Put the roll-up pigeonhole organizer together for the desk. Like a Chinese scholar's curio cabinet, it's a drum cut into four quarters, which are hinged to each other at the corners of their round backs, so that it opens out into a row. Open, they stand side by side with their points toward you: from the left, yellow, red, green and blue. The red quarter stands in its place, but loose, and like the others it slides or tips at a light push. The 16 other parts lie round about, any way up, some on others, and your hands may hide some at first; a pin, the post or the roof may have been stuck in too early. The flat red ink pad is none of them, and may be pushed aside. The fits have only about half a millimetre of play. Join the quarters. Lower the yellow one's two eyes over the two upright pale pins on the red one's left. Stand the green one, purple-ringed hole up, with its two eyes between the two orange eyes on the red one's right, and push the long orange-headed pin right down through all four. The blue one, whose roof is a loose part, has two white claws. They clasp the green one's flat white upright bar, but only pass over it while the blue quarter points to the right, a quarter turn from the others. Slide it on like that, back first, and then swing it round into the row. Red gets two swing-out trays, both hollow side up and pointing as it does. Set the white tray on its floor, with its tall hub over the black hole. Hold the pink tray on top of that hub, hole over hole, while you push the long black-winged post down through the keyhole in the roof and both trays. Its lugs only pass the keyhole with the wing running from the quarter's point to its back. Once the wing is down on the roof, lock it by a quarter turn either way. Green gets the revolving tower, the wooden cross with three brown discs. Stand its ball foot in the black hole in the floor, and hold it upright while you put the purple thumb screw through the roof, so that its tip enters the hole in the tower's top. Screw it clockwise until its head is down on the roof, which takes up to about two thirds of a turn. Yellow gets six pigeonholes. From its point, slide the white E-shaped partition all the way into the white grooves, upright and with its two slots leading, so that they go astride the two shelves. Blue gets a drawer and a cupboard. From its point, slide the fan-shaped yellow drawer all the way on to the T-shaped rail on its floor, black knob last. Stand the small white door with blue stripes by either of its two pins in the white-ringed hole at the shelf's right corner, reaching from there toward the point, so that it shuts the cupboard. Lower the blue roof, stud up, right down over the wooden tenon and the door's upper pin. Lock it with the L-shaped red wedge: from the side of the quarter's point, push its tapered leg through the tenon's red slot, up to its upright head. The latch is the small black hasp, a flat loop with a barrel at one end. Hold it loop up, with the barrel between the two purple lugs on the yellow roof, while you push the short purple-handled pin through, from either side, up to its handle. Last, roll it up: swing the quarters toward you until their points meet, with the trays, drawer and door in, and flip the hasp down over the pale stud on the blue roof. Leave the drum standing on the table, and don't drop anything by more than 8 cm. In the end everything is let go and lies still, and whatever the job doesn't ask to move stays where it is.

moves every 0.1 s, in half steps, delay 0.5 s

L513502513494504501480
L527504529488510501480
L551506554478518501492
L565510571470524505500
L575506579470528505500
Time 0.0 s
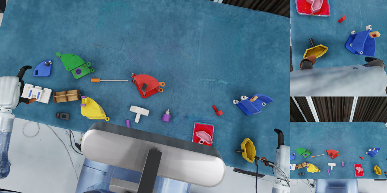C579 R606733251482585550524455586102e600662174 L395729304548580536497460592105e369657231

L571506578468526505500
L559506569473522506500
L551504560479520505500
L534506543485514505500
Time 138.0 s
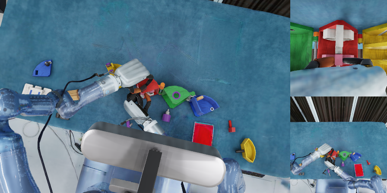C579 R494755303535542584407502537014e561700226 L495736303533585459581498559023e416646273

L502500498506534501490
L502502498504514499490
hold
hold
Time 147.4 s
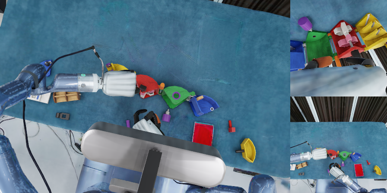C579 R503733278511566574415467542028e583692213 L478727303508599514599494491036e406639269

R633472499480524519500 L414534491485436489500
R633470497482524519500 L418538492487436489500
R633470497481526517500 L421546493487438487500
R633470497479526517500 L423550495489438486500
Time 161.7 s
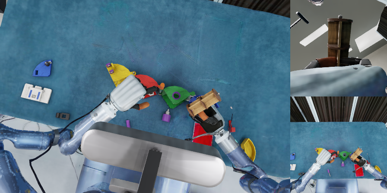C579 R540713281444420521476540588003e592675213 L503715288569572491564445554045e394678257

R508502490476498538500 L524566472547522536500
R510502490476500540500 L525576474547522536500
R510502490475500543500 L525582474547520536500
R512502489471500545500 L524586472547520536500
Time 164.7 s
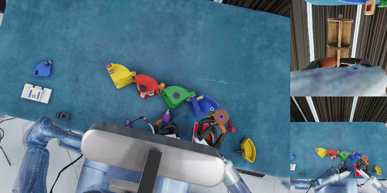C579 R556713272548501588412505548003e597668208 L519764274509564577595519473045e422692261

L499510506
L501508506
L501510506
L501508504
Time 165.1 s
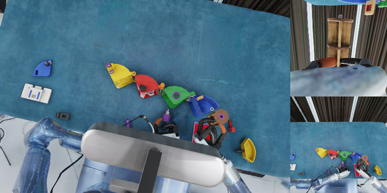C579 R556713272548501588413505548003e597668208 L519766275509564577595519473045e423693261

L501510504
L501510504
L501510504
L501508504
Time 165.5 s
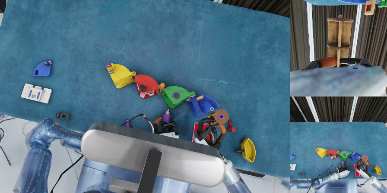C579 R556713272548501588413505548003e597668208 L519769276509564577595518473045e425694260

L501510506
L501506504
hold
hold
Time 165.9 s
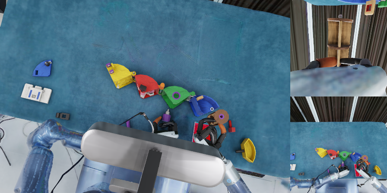C579 R556713272548501588413505548003e597668208 L519771277509564577595519473045e426694260

hold
hold
L502500500498500500460
L500500500498500500460
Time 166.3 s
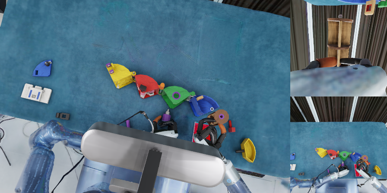C579 R556713272548501588413505548003e597668208 L519772278509563577595519473045e427695259

L500500500500498500474
L498500502500498500474
L500500500498500500474
hold
hold
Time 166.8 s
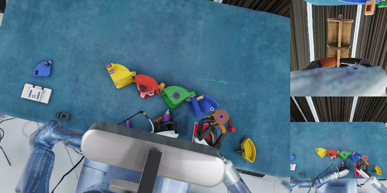C579 R556713272548501588413505548003e597668208 L519772277509564576595519473031e427695259

hold
hold
L500486502
L500472502
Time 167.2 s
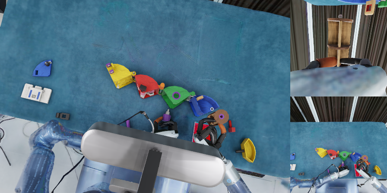C579 R556713272548501588413505548003e597668208 L519772277509564576595518473032e427695259

L507448505487500497490
L512434508476502495490
L525412519463506492490
L532406524453510492490
L536404531459512493490
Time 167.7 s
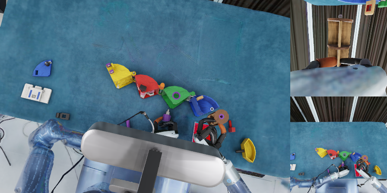C579 R556713272548501588413505548003e597668208 L519769277509564577594519473032e426691262

L531414530465512491490
L524430525470510493490
L522438524476508493490
L521448520474504496490
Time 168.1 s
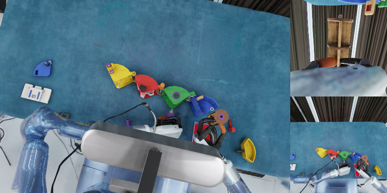C579 R556713272548501588413505548003e597668208 L522757278513581557595507468032e426680268

L519452520472502496490
L515460519473500498490
L511464520475498497490
L508470519475496499490
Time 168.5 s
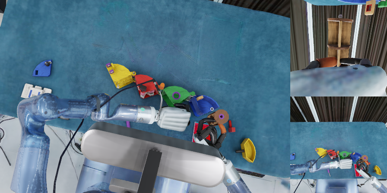C579 R556713272548501588413505548003e597668208 L529741281521594527592490463032e434661274

L506474517473494500490
L504480518474492502490
L504484516476492501490
L501488514476490503490
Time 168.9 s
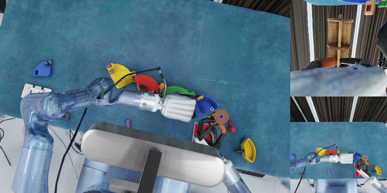C579 R556713272548501588413505548003e597668208 L531733284522597507592481466032e438656275

L501490512474488504490
L497494515475486506490
L496494519477486505490
R481510498496496499500 L494498520477484507490
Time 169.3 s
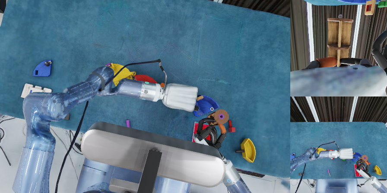C579 R556713272548501588413505548003e597668208 L532728287522597488594476476032e440655274

R462522494494492499500 L492500520477484509490
R434546499492488500500 L489504517476482510490
R416564501492488502500 L490504519477482509490
R410584510496494501500 L488508519474480512490
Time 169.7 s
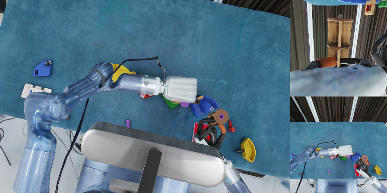C579 R556713272548501588413505548003e597668208 L532727289520594471596476489032e441655274

R412596520 L486510520474478512490
R422600526502504502500 L486510522476478514490
R432598528504508501500 L486510518474480514490
R444584525504508501500 L489508515482484510490
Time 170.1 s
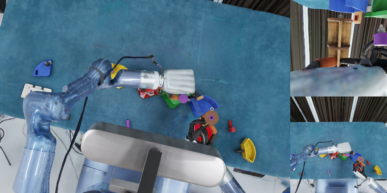C579 R547719271544505590410507543003e594673210 L530727293519588457598481505032e442653274

R453570521504508501500 L491508514489488507490
R469550515502506502500 L495502507493494504490
R476536510502504502500 L498502502
R489516507
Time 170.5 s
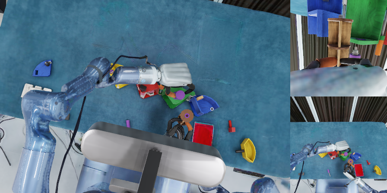C579 R529741276545503589411507544003e581695212 L527729296520578441597495525032e442651274

R496504501
hold
hold
hold
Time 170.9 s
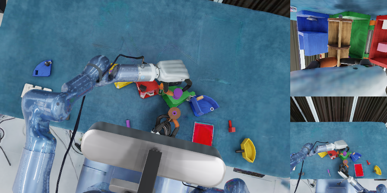C579 R522752279548502588412506547003e569707210 L526730298520576438595499530032e443650274

hold
R501498506
R501498512
R501498512
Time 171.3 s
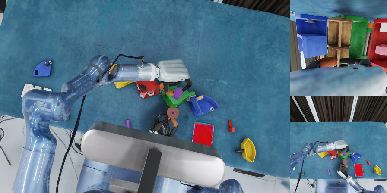C579 R522753280548501588413505548003e566709209 L526730298520576438595499530032e443650274

R503498512
R503498514
R505498511
R505498511
R503498514
R503498512
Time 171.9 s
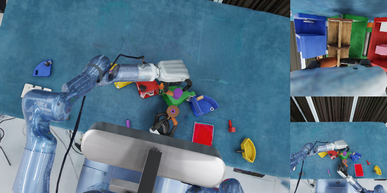C579 R522753281548501588413505548003e566708210 L526730298520576438595499530032e443650274

R505496511
R505496513
R505494515
R502496510
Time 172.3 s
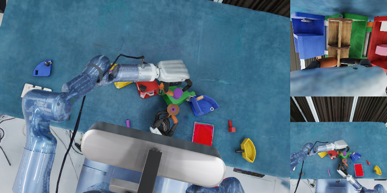C579 R522752284548501588413505548003e566708211 L526730298520576438595499530032e443650274

R503498505
Re503502493
Re502502491
hold
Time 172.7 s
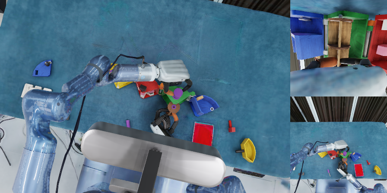C579 R522752285548501588413505548003e566707212 L526730298520576438595499530032e443650274

hold
hold
hold
hold
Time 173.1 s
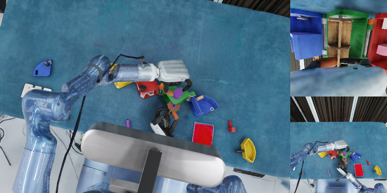C579 R522751286548501588413505548003e567707212 L526730298520576438595499530032e443650274

hold
hold
hold
R500500500500502502500
hold
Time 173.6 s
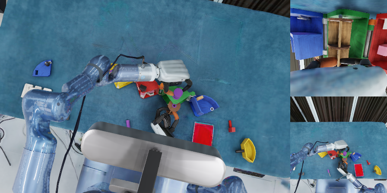C579 R523751286548501588413505548003e567707212 L526730298520576438595499530032e443650274

R499500504
R500500510
R501500514
R499500515
R501500514
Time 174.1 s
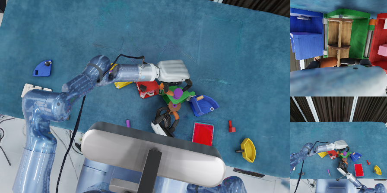C579 R523751286549501587413505549003e567707211 L526730298520576438595499530032e443650274

R499500513
R499500515
R499500515
R501500514
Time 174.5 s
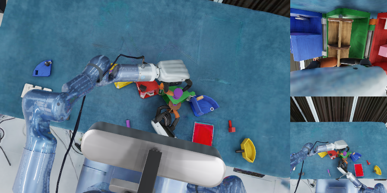C579 R523751288549501587413505549003e566707212 L526730298520576438595499530032e443650274

R501500512
R499500515
R499500515
R499500515
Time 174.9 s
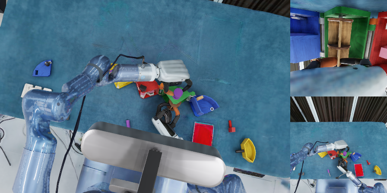C579 R524751291549501587413505549003e566707213 L526730298520576438595499530032e443650274

R501500514
R500498508
hold
hold
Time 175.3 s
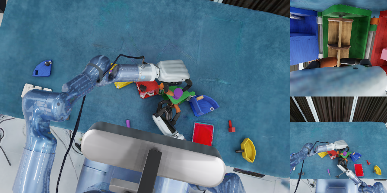C579 R525751294549501587413505549003e565707214 L526730298520576438595499530032e443650274

hold
hold
R500504500
R500506500
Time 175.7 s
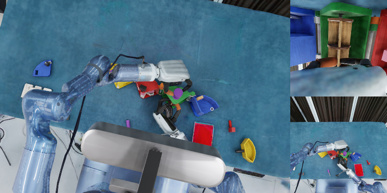C579 R525751296549501587413504549003e564707215 L526730298520576438595499530032e443650274

R498508498
R498508498
R497506497
R497506497
R497506497
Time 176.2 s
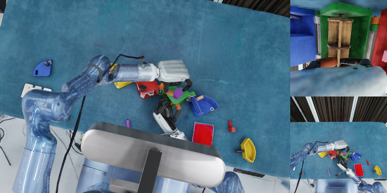C579 R525752296549501587413505549003e564707215 L526730298520576438595499530032e443650274

R498504498
R498504498
hold
hold
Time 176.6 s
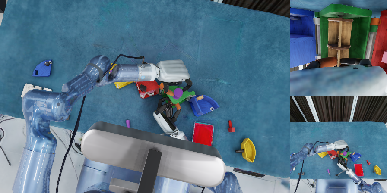C579 R525752296549501587413504549003e563708215 L526730298520576438595499530032e443650274

L500504502
L500510502
L498514500
L498516500
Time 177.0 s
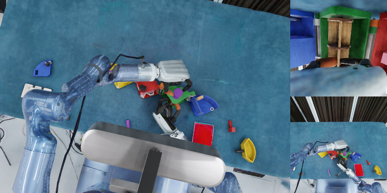C579 R525753296549501587413504549003e562708215 L526730298520576438595499530032e443651274

L498514500
L500514500
L498514500
L498514500
L498510500
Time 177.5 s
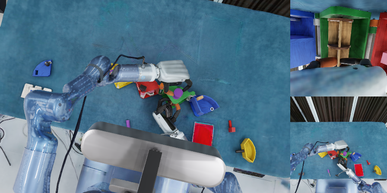C579 R525753296549501587413504549003e562708215 L526732298520576438595499530032e443652274

L500508500
L500506500
L498506500
L498506500
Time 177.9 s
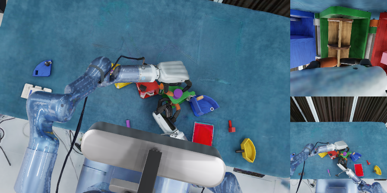C579 R525753296549501587413504549003e562708214 L526735298520576438595499530032e444655274

L498506500
L498506500
L498506498
L498506498
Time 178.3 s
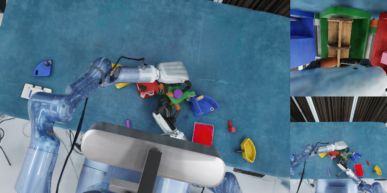C579 R525753296549501587413504549003e562708214 L527736298520576438595499530032e444656274

L500500500
hold
hold
hold
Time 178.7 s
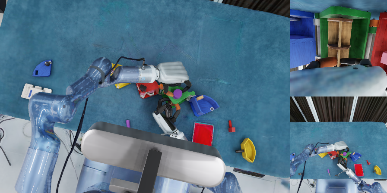C579 R525753296549501587413504549003e562708214 L527736299520576438595499530032e444657274

hold
L498502500500508500490
L498502500500516500490
L500504498502520500490
L500504498502522500490
L500506498502514500490
L501506496504508499490
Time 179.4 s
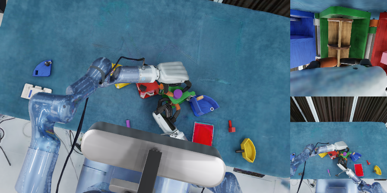C579 R525753296549501587413504549003e562708214 L526736299520576438596499529032e445658273

L500504498
Le498492502
Le497488505
Le497486505
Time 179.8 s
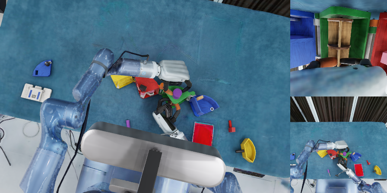C579 R525753296549501587413504549003e562708214 L526736299512576436599499517032e448668271

Le497486505
L500500500500500500522e497486505
L500500500500500500522e497486505
L500500500500500500518e497486505
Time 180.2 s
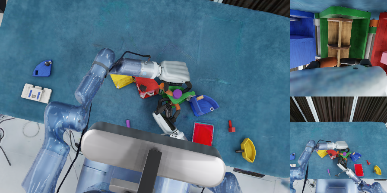C579 R525753296549501587413504549003e562708214 L526737299511576436599499516032e449671269

L500500500500498500506e497486505
Le499486504
L500496502
hold
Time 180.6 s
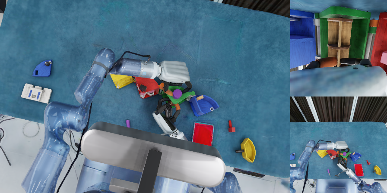C579 R525753296549501587413504549003e562708214 L526737299511576436599499516035e449671270

hold
hold
L500500500502498502500
L500500500504494501500
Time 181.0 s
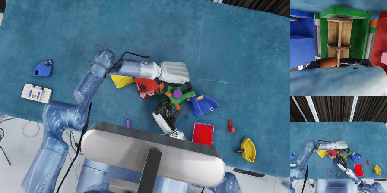C579 R525753296549501587413504549003e562708214 L526737298512575435599499517040e448670270

L500498500512482506500
L498498498517472513500
L501492504519462512500
L495498487515468513500
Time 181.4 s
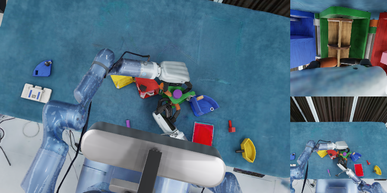C579 R525753296549501587413504549003e562708214 L526737298511576436599499517040e448668271

L502494473506474509500
L494504473505474513500
L503502475507470511500e585434475
L491508486511470514500e601434467
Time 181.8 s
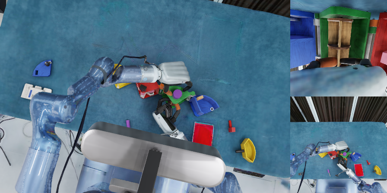C579 R525753296549501587413504549003e562708214 L527737301516584448596499529041e444655274

L486508493525460519500e631442444
L486508493527458521500
L492512481525462519500
L492514481516474517500
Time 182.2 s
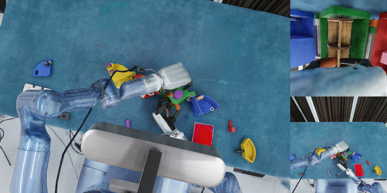C579 R525752296549501587413504549003e562708214 L528737300519590460589501546041e441647273

L492512483511484512500
L493508487504494507500
L493508489
L492508494
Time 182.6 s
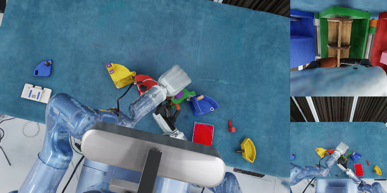C579 R525752296549501587413504549003e562708214 L527736300519596481573499568041e462638264

L492506494
L492506494
L492506494
L495504495
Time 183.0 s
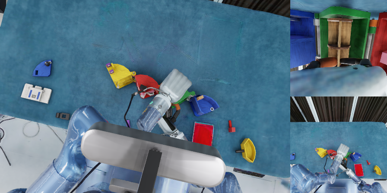C579 R525753296549501587413504549003e562708214 L527737299516598489565498576041e473639257

L497502497
hold
hold
hold
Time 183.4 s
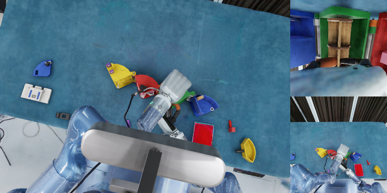C579 R525753296549501587413504549003e562708214 L526738299515598489566499575041e473639257

L500500500500500500460
L500500500500500500460
L500500500500500500476
L500500500500500500475
L500500500500500500475
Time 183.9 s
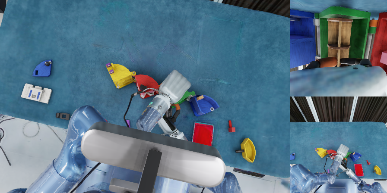C579 R525753296549501587413504549003e562708214 L526738298514598489566500575041e473639257

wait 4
L500502500500524500490
L500504500500548500490
L498504500500558500490
L498504500500558502490
L500500500500500500490
L500500500500500500490
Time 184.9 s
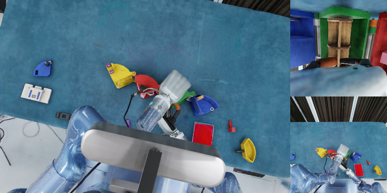C579 R525753296549501587413504549003e562708214 L526738298513598488568499573030e471639258

L501500496498508498490
L500500500500508500490
hold
hold
